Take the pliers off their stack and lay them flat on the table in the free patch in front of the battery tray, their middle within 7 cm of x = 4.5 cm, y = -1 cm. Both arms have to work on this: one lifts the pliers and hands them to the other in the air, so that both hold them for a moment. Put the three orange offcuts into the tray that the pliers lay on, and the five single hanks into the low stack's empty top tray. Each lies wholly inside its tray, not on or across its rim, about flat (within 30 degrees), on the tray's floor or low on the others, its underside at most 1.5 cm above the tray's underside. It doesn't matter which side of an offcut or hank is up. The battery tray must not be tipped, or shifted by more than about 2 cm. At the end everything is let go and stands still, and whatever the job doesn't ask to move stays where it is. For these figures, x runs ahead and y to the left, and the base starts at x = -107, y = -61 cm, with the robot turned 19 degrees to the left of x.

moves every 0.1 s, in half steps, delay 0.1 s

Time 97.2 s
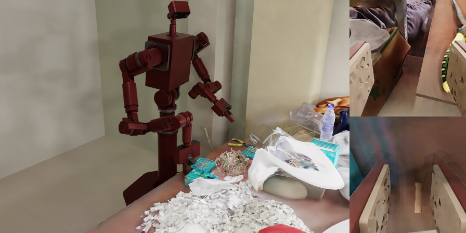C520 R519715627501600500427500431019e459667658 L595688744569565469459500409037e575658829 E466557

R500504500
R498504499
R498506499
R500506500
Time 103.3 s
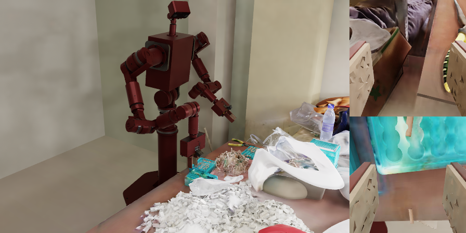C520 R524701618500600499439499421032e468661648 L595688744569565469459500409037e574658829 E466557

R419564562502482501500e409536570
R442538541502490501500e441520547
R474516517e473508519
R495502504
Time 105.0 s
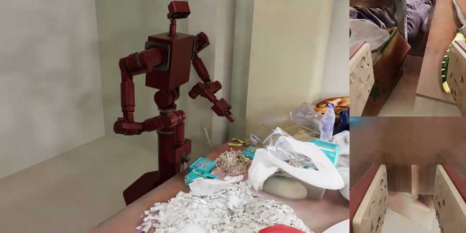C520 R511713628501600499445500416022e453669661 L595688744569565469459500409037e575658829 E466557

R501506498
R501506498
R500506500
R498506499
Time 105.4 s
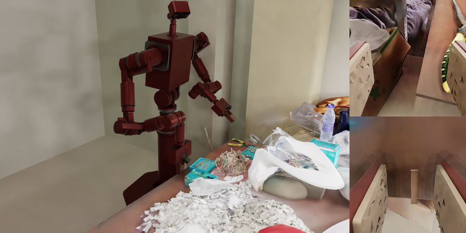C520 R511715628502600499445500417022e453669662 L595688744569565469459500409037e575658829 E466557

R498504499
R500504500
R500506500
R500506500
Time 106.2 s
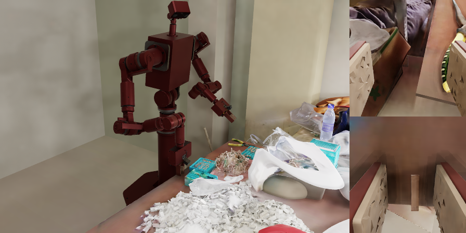C520 R511716628502600499444500417022e452669662 L595688744569565469459500409037e575658829 E466557

R500506500
R500504500
R500500500
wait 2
R498498499
R497496501
hold
R500500500500500500478
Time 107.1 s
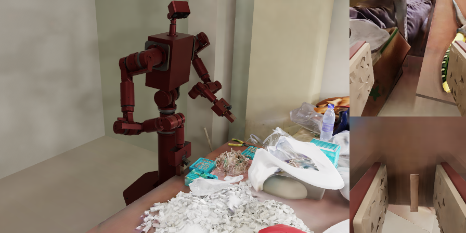C520 R511717628502600499444500417022e452669662 L595688744569565469459500409037e575657829 E466557

R500500500500500500478
hold
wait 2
R504468493
R509436489
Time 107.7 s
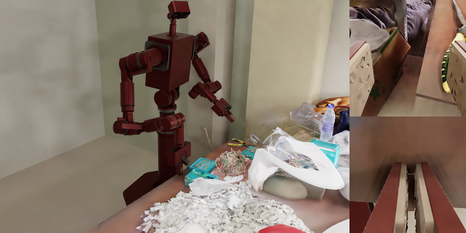C520 R510716628500600499445500417003e453668661 L595688744569565469459500409037e575657829 E466557

R530432459
R548438431
R556436421
R553438422
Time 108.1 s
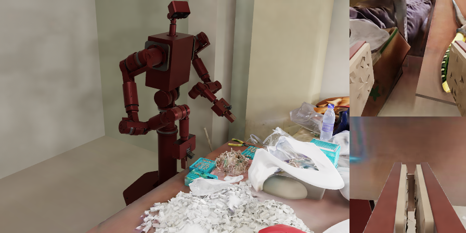C520 R517702618501600499445500417003e463664652 L594688744569565469459500409037e575657829 E466557

R548444431
R546450439
R524472465
R507492492
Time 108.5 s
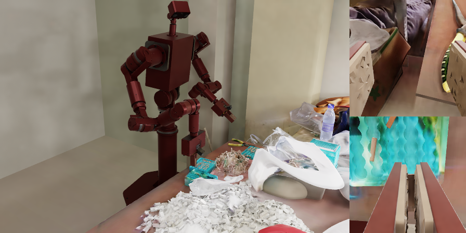C520 R527691605501600499445500417003e475655641 L595688744569565469459500409037e575657829 E466557

hold
hold
hold
R500510500
R500520500
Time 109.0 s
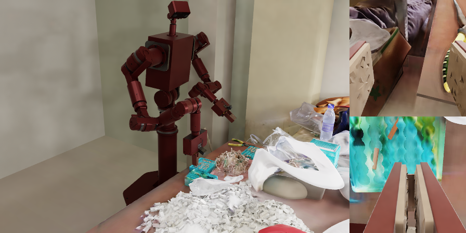C520 R528691604502600499445500417003e477654640 L595688744569565469459500409037e575657829 E466557

R501524503
R501524503
R502522501
R502522501
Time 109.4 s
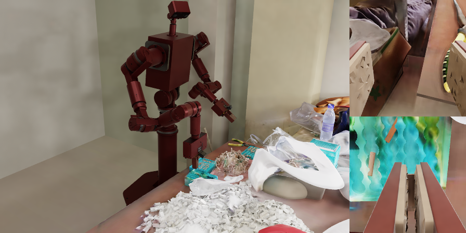C520 R528695604502600499445500417003e476656642 L595688744569565469459500409037e575657829 E466557

R502524501
R501524503502502501498
R501524503
R502524501
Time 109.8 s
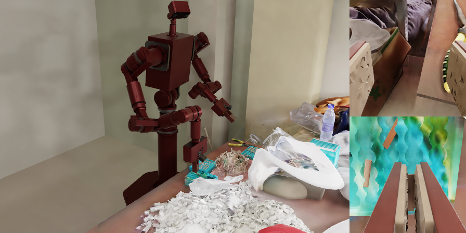C520 R528700605501600499444500417003e475657643 L595688744569565469459500409037e575657829 E466557

R500520500
R500518500
R500510500500500500514
R500502500500500500511
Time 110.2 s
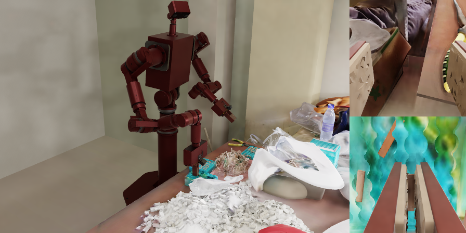C520 R529704605501600500444500417007e474658644 L595688744569565469459500409037e575657829 E466557

hold
hold
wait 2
R500480500498500496500
R500460500495500493500
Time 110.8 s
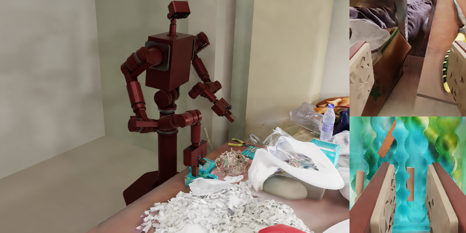C520 R528704605501600499444500417014e474658644 L595688744569565469459500409037e575657829 E466557

R498430503493500489526
R495406504490500485526
R494398503488500484506
R493398505488500484500
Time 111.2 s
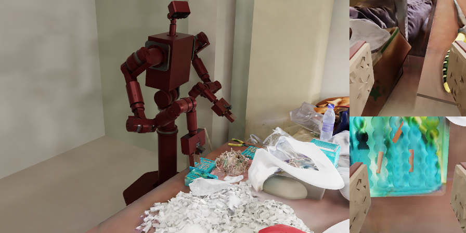C520 R528688606510599493444500417041e472657643 L595688744569565469459500409037e575657829 E466557

R495424504491500488500
R498448503494500490500
R499472502
R500494500
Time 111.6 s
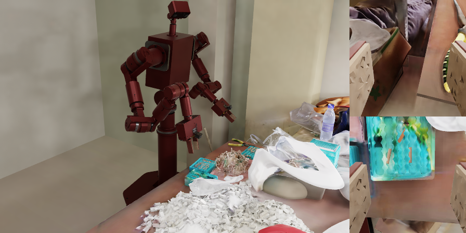C520 R526673607519597487444500417041e472656641 L595688744569565469459500409037e575657829 E466557

hold
hold
hold
hold
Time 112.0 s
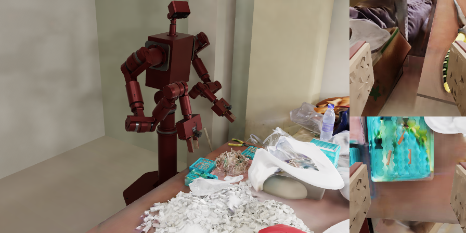C520 R526673607519597487444500417041e472656640 L595688744569565469459500409037e575657829 E466557

hold
hold
hold
hold
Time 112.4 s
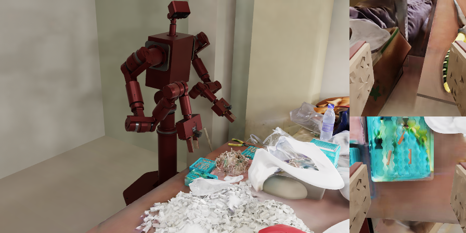C520 R526673607519597487444500417041e472656640 L595688744569565469459500409037e575657829 E466557

hold
hold
hold
hold
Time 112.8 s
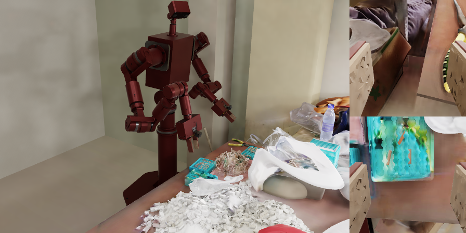C520 R526673607519597487444500417041e472656640 L595688744569565469459500409037e575657829 E466557

done
